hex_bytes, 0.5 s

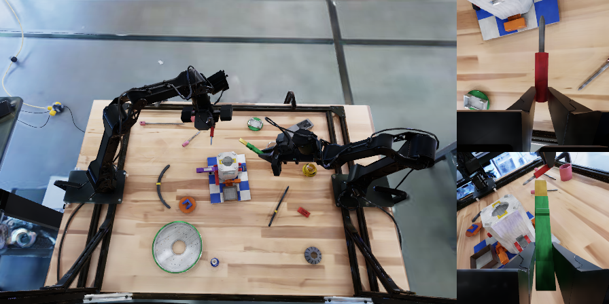R 133 919 420, -87 44 21, 38 34 86, 16. L -56 910 537, 21 97 -12, -97 22 9, 12. Camera 1024, 1 91 42, 100 -1 0

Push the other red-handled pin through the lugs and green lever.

7A182D7D2863755706FFF7A96D28378A282C77DFFF
